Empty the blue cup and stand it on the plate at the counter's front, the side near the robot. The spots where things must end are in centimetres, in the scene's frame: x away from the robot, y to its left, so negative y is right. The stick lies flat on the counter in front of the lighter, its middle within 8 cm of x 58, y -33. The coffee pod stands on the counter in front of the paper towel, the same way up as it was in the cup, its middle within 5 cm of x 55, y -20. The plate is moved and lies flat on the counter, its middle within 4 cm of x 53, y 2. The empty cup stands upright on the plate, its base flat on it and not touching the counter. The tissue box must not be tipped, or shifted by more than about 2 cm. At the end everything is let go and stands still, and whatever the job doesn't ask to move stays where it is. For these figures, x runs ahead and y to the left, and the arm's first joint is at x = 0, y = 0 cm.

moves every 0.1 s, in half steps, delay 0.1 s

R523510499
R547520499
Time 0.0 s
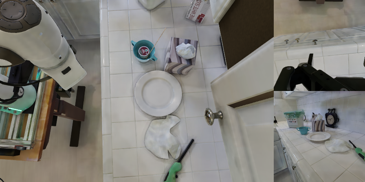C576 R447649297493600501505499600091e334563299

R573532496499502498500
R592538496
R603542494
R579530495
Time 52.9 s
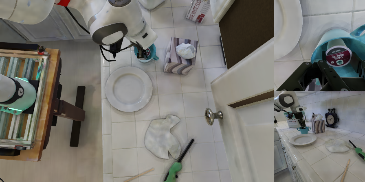C576 R510694343524597499504500600048e398571313

R501500502500500500460
R502500503500500500460
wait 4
R502480503
R502458503
R499434503
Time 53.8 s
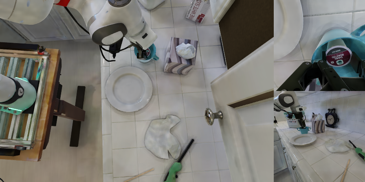C576 R510693343525597499504500600048e397570313

R494416502
R488410500
R486412500
R487438499
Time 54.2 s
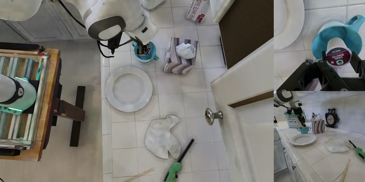C576 R510681343526596500504499600048e393568311

R489466498497498507490
R493488497497498507490
R496502498496498505490
R497504499496498505490
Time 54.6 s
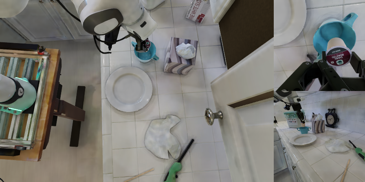C576 R509676343526597500505498600048e389566309

R497504499496498505490
hold
hold
R507500500
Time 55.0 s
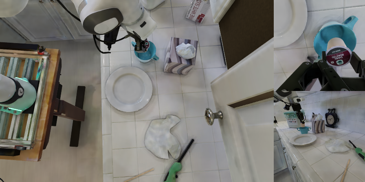C576 R508677343524597500504499600048e389566309

R507500500
R506502498
R504504500
R503502498
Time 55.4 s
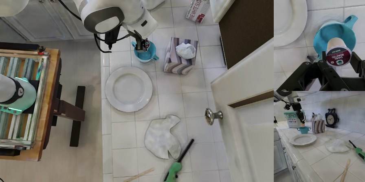C576 R508677343524597499504500600048e390566309

hold
hold
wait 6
R493498474
R490498447
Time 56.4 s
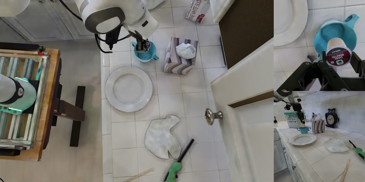C576 R509677343524597499504500600048e390566309

R485498420
R477498403
R471498398
R471496424
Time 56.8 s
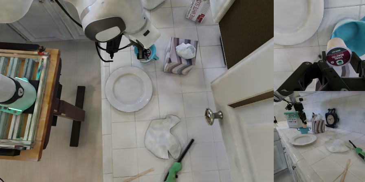C576 R509677330523597496504503600048e389565307

R470498429508500497490
R470500429508500497490
R470504419507500496490
R475504435507500496490
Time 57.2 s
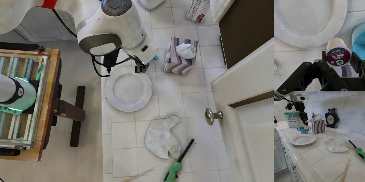C576 R507677318522598496504503600048e387564304

R474504433508500495490
R475504431508500495490
R473506420508500495490
R475504435506500494490
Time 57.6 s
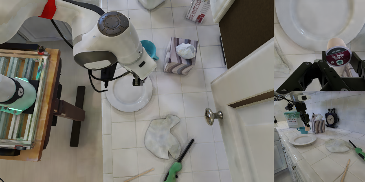C576 R505679306522598497503503600048e385563301

R476504432506500494490
R477502430506500494490
R476504421507500493490
R480502435507500493490
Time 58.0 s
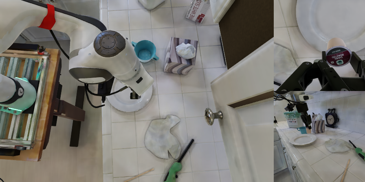C576 R503680295521598497503503600048e384563298

R478502431506500494490
R478502428506500494490
R479504421506502494490
R481502436505502492490
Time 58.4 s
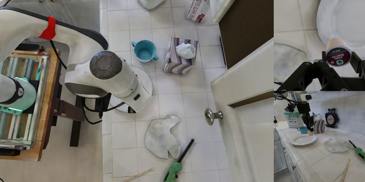C576 R501681283521598497503502600048e383563296

R481504432505502492490
R481504429505502492490
R480506420505500492490
R484504434505502492490
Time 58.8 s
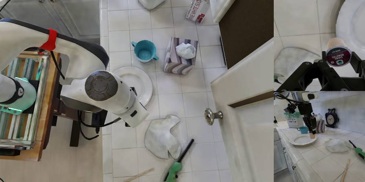C576 R499682272521598498503501600048e383563295

R486506429503502493490
R486508426503502493490
R486512414503502493490
R490512428501502494490
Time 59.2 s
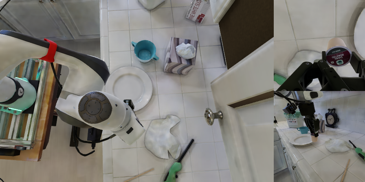C576 R496682261522598499503500600048e383563293

R492518424501502494490
R498520426501502494490
R501522426500502493490
R504518436498502494490
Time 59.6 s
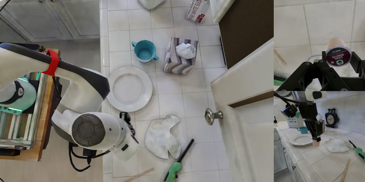C576 R493685251522598500503499600048e385564291

R507524451498502494490
R510528463498502494490
R511532472498502494490
R510528475498504494490
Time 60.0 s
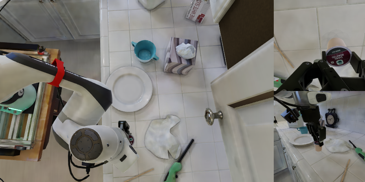C576 R493688245522598500502499600048e388565291

R510526479500504496490
R511522484500504496490
R512520485498504494490
R512520485498504494490
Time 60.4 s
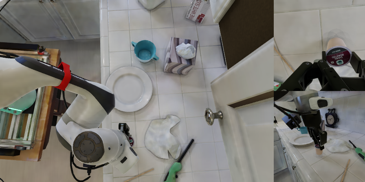C576 R493692244521598500502500600048e391566291

R511522488500502493490
R510520489500502493490
R510514489500504493490
R510508489498504494490
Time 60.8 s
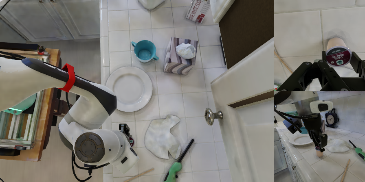C576 R493694244522598500502499600048e392567291

R510504489498504494490
R511500491498504494490
R509500492498504494490
R507502493
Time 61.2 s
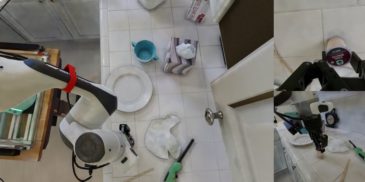C576 R493694243523597499503500600048e393567291

R504502495
hold
hold
hold
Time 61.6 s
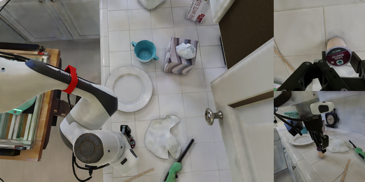C576 R494695242524597499504500600048e393567290

hold
hold
R498498501500500500520
R498498501500500500520
R498498501500500500520
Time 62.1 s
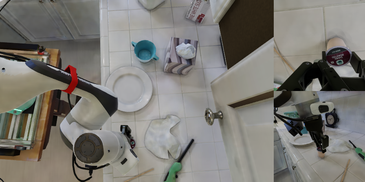C576 R494695242524597499504500600055e394567290

R498496501500500500514
R498472501500500500505
R498448501
R502424529504500502494
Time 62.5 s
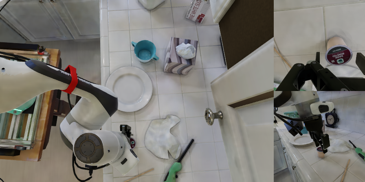C576 R495694242525597498503501600068e392567290

R500410559509504506494
R499428588511506510485
R499452603512508511490
R498476605513510513492
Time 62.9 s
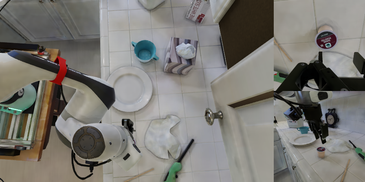C576 R497683251524597502503497600052e387564291

R497494604511510514491
R498498601512510516491
R498498598510510515492
R500494597510510515492
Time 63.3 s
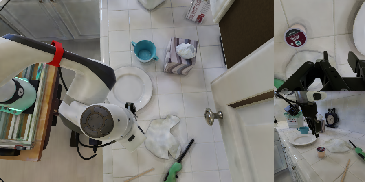C576 R499683267521598507506491599043e385564293

R503492598510510515492
R502492596510510515492
R504494597510510515500
R504496597510510515500
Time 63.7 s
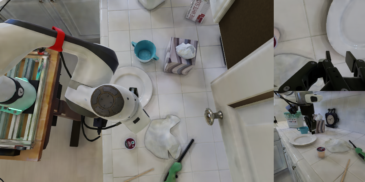C576 R500682281517598511508487599034e386564295

R506498596510510512500
R510500598510512512500
R510502598510512515500
R510502598510512515500
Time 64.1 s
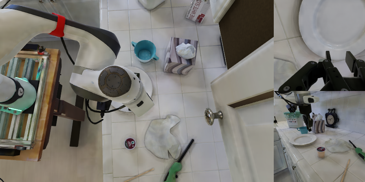C576 R501681296514598516511483598034e387564298

R513504599510510515500
R514504600510510515500
R513506599510510515500
R512508594507510515500
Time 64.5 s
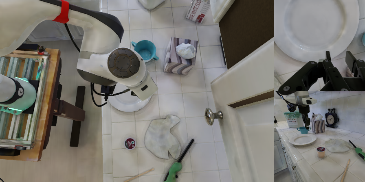C576 R504681310511597520514478597034e389565300

R511510585506510513500
R508512573503510512500
R505512561503508512500
R502512548503508512500
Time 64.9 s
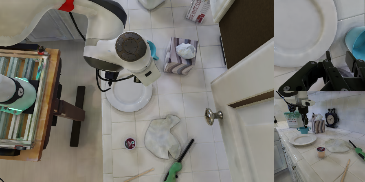C576 R505682322509597523516476596034e392566303

R501510539502508511500
R501508532502508511500
R500508531501506509500
R499508529501506509500
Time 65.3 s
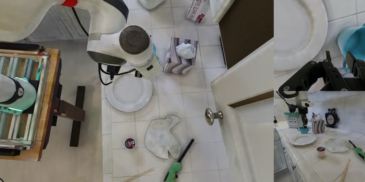C576 R506683327508597524517475595034e393567304

R498508527501506509500
R498508527501506509500
R499508524501506509500
R497508518501506509500
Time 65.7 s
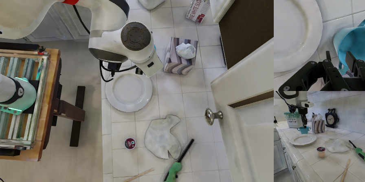C576 R507683330508597524517475595034e394568305

R499506513501506509500
R496506509501506509500
R495504508500506507500
R494504506500506507500
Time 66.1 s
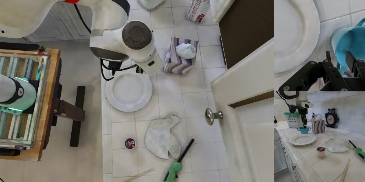C576 R507683330508597525517474595034e395568306

R494504506498506508500
R496504505500504507500
R498504504499504506500
hold
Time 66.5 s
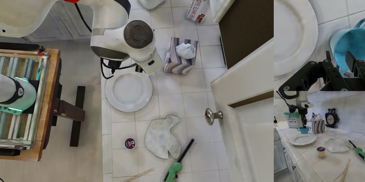C576 R506684332506597525520474595034e395568306

R500502496
R500500493
R498498494
R500498496
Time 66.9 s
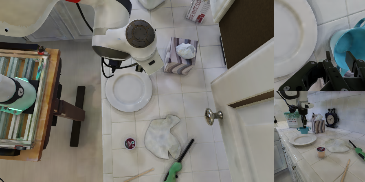C576 R506684331505597525521475594034e396568306

hold
hold
hold
hold
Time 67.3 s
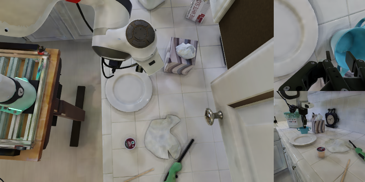C576 R506684331505597524521475595034e396569306

hold
R497514502
R497528507
R498540508500498500493
R499550510500498500493
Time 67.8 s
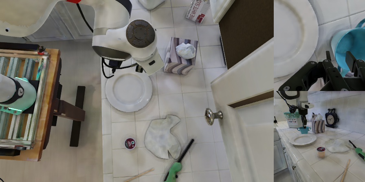C576 R506686331504597524521476595033e397569307

R503552512501500497492
R509552514
R510538512501500494500
R507524512503500493500
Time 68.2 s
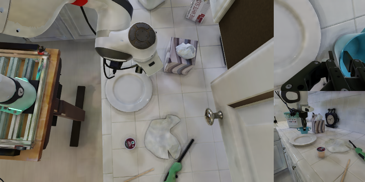C576 R505692332502598522521478595025e399571308

R508512509503500493500
R508506509505500492500
R508504509506500494475
R507504507506500494475
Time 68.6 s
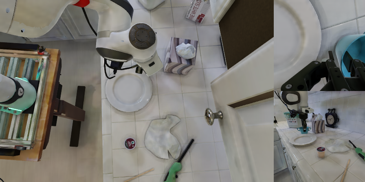C576 R506693333503598522521478595023e400571309

R504506507504500495477
R501506502502498496487
R497506499502498499495
R496506498500498500495
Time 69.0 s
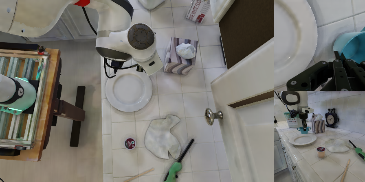C576 R507693334505597524520476595005e400571309

R493506497
R493506497
R493506497
R493506497
R493506497
R492482498
R490458499
R487436499
R486414500
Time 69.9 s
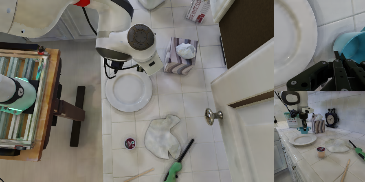C576 R507692334506597524520475595004e399571308

R483424499
R482440497
R482462495499502506496
R483478492497504507496
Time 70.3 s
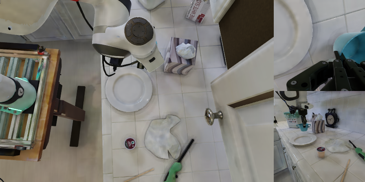C576 R507684335507596525518474595004e396569307

R483484492497504507496
R485484491497504507496
R487484491496504505496
R491484494
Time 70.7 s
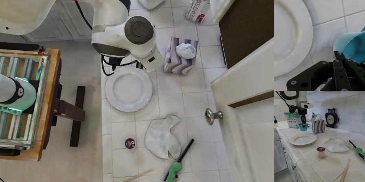C576 R506684334505597524519475595004e395568307

R495488496
R497494499
hold
R499506503
